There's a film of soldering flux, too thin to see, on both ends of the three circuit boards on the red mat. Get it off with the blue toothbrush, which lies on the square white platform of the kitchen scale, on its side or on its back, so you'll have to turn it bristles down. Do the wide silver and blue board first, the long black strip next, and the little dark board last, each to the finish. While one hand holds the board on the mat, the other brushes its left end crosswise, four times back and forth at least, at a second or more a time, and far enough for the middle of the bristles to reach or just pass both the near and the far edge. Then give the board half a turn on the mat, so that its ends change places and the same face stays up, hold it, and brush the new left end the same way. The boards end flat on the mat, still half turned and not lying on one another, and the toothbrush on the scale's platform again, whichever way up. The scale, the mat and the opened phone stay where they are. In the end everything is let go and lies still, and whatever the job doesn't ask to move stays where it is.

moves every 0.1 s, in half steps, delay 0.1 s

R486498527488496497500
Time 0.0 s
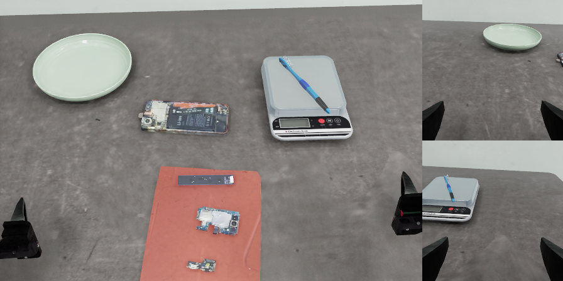C551 R579623337499525597600495503088 L424626328494528596600498507088

R473498554478492496500
R477484556484494495500
R477480560486494495500
R472488564480492494500
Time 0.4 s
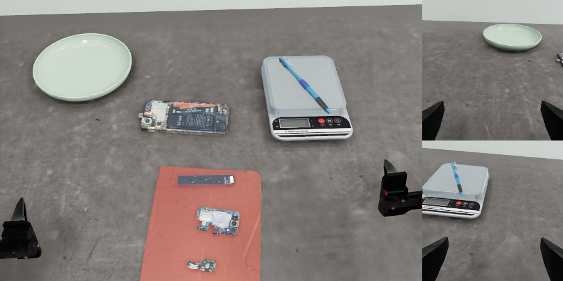C551 R574624345494539592599494510088 L424626328494528596600498507088

R475492556482494496500
R475492556480494496500
R473496562476492494500
R475500552476492494500
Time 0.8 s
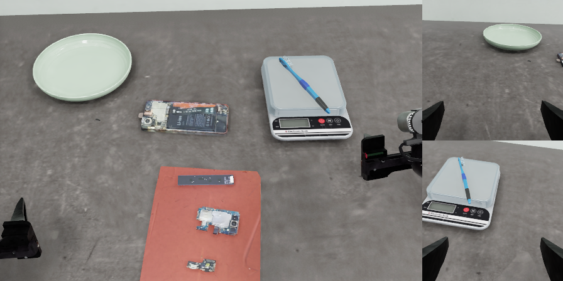C551 R569622357490552585598492516088 L424626328494528596600498507088

R474504550474492494500
R469506556472492494500
R472508548476492496500
R474512548474490496491
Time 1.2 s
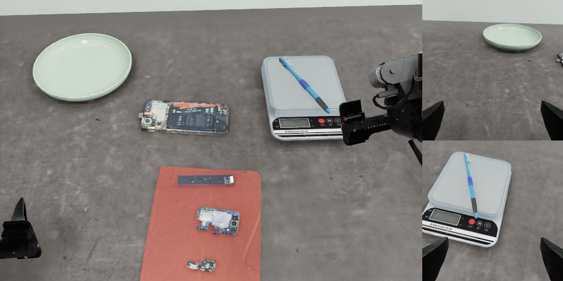C551 R563621368488564576597491522088 L424626328494528596600498507088

R469512556470490493491
R472512548474492494495
R474518544472492496487
R471522552468490495487
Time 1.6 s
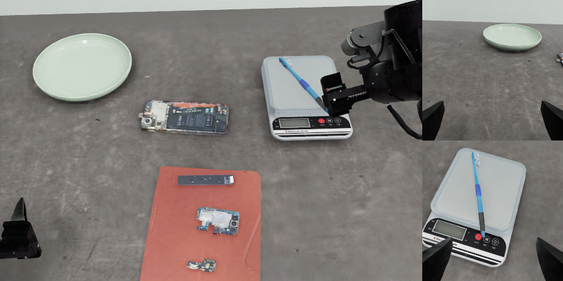C551 R557622379487576564595492529077 L424626328494528596600498507088

R472520546472490496494
R472524542472490494483
R472526544470490493483
R474528540472492496491
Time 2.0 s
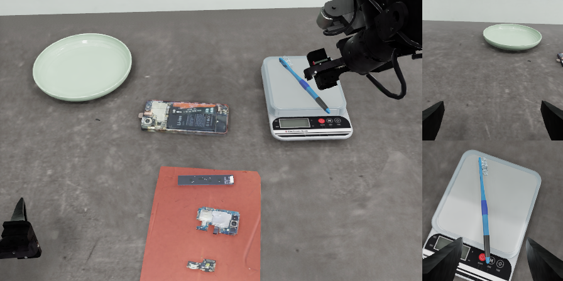C551 R552623391486585550593494536056 L424626328494528596600498507088

R486524517480494496500
R489520513482496496483
R488518521484496497483
R486522519484496499491
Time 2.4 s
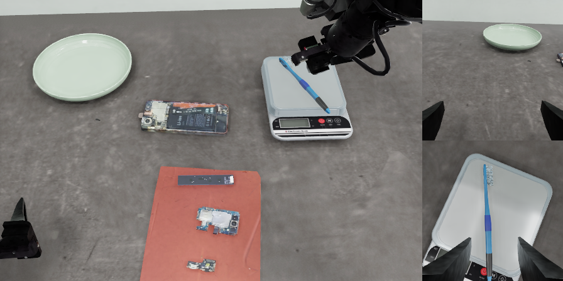C551 R548625397486590541592496540040 L424626328494528596600498507088

R489522511484496499500
R491518509486496497500
R493518507488496497500
R494520505488498497500
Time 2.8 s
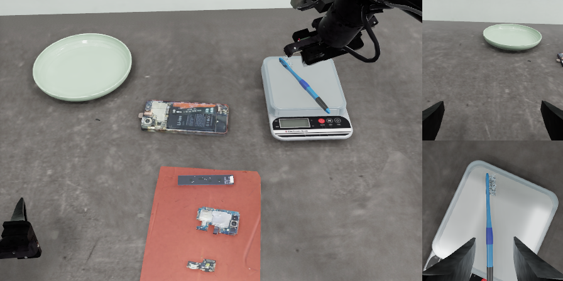C551 R546626401486593535591497542035 L424626328494528596600498507088

R493520507490498499500
R493518507490498499500
R496516504490498499500
R498516498492498499500
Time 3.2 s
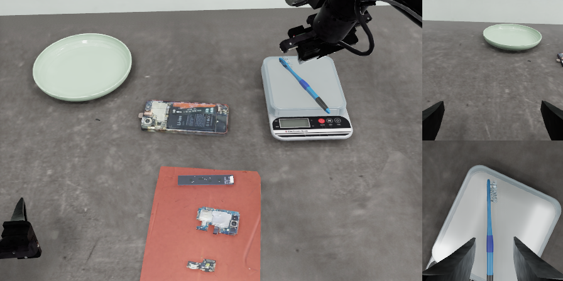C551 R545627403487594532590498543035 L424626328494528596600498507088

R501516494494500499500
R500516496
R500514498
R500512500
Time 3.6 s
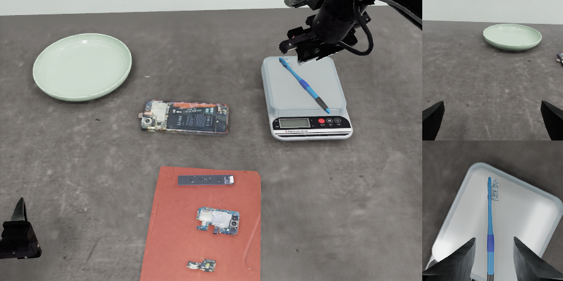C551 R545628403487594530590499544035 L424626328494528596600498507088

R500510498
R500508498
R500504500
hold
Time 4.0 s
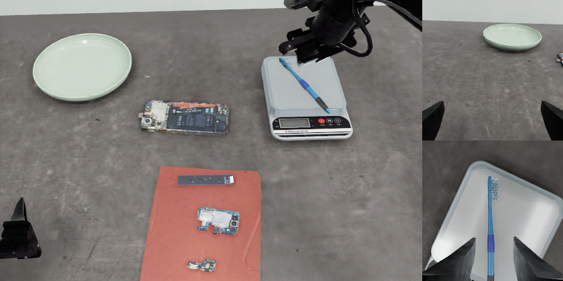C551 R545629403487595529590499544035 L424626328494528596600498507088

hold
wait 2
R500506500
R498512502
R496512504
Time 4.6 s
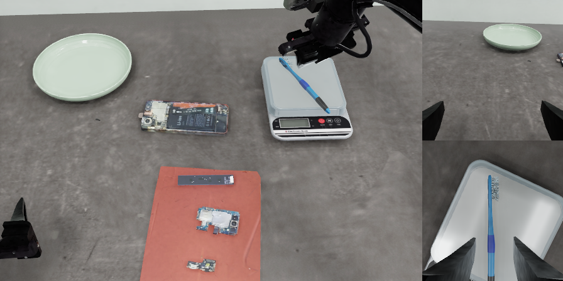C551 R545630403487595529590499543035 L424626328494528596600498507088

R495512506
R494514505
R495514506
R495514506
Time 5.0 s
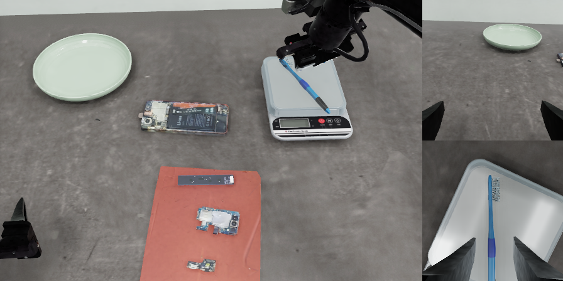C551 R544632403487595528590500543035 L424626328494528596600498507088

R495514506
R494512503
R496514504
R496514504
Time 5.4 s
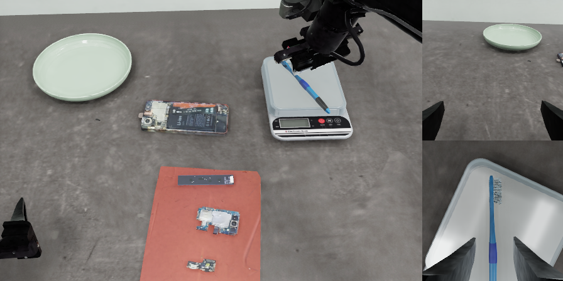C551 R544634404487595528590500543035 L424626328494528596600498507088

R498514504
R498514504
R497514506
R498514504
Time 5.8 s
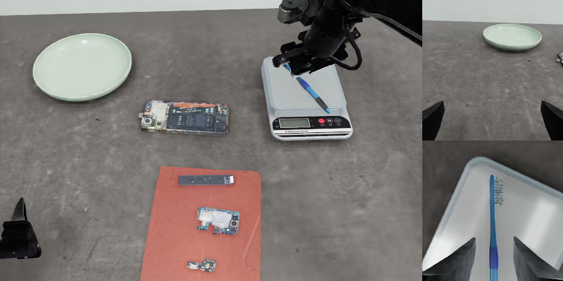C551 R543637404487595528590500543035 L424626328494528596600498507088

R500516504
R500516504
R500510504
R500508504
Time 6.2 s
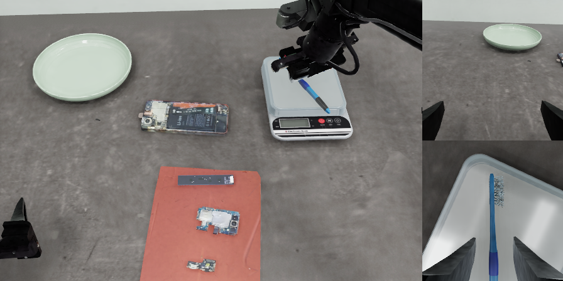C551 R543640404487595528590500543035 L424626328494528596600498507088

R500510504
R500512502
R500512502
R500514500
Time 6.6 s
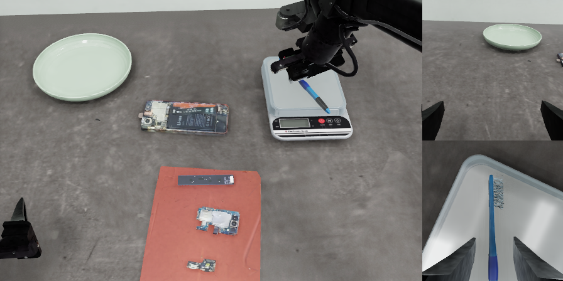C551 R543640405486595529590500543035 L424626328494528596600498507088

R500500500
R500500500500500500500
hold
hold
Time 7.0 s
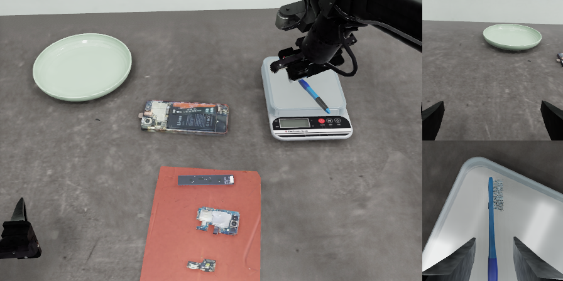C551 R543640405486594530590499543035 L424626328494528596600498507088

R500500500
R500498500
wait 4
R500498500500500500465
R500500500500500500465
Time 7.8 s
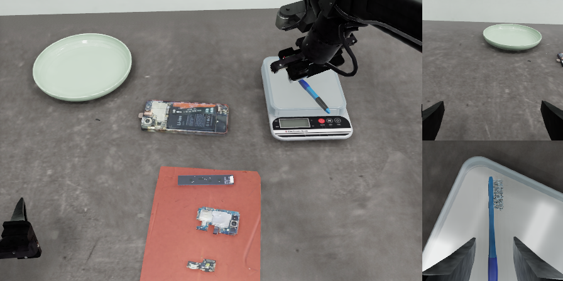C551 R543640405486595530590500543027 L424626328494528596600498507088

R500500500500500500481
R500500500500500500495
R500500500500500500495
R500500500500500500495
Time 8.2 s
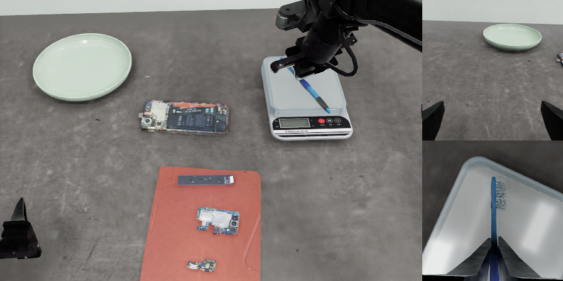C551 R543640405486595530590500543006 L424626328494528596600498507088

R500482500 L518490524498506498500
R498464500502502502495 L534482547499514494500
R498464498 L534462547506514495500
R497472494503510508495 L538450551511516493500
R493476491507518515495 L545458556507518491500
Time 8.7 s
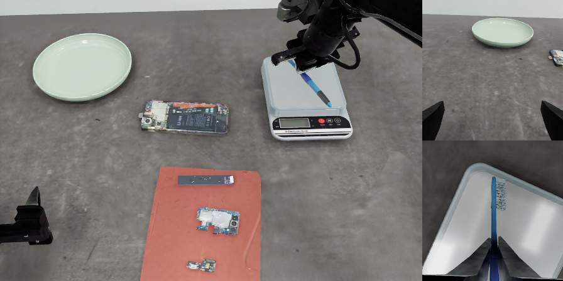C551 R543636405486594530591500542006 L429626334500533594600496501088

R492480497509518513495 L540464548507516491500
R490480501513522517495 L544464546507518491500
R488482497514526521495 L554470549503524490500
R490484501513520517495 L545474536503520492500
